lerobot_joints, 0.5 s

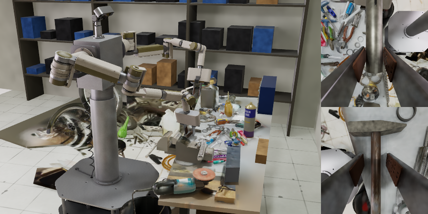R joints -21 108 -30 86 58 -36, 521 138 19, 6 35 -94, 99 -15 0, 42. L joints 0 35 -94 -109 74 53, 508 322 211, 0 -42 -91, -100 0 0, 30. Camera 984 -1678 867, -32 88 -34, 94 34 0
{"right_j1.pos": -21.4, "right_j2.pos": 108.2, "right_j3.pos": -30.0, "right_j4.pos": 85.9, "right_j5.pos": 58.4, "right_j6.pos": -36.3, "right_grip.pos": 50, "left_j1.pos": 0.1, "left_j2.pos": 35.2, "left_j3.pos": -94.2, "left_j4.pos": -109.5, "left_j5.pos": 74.5, "left_j6.pos": 53.1, "left_grip.pos": 36}

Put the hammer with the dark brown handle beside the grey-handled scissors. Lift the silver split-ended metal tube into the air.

{"right_j1.pos": -20.0, "right_j2.pos": 106.2, "right_j3.pos": -33.9, "right_j4.pos": 85.9, "right_j5.pos": 59.4, "right_j6.pos": -34.2, "right_grip.pos": 53, "left_j1.pos": 0.1, "left_j2.pos": 35.2, "left_j3.pos": -94.2, "left_j4.pos": -109.5, "left_j5.pos": 74.5, "left_j6.pos": 53.1, "left_grip.pos": 0}
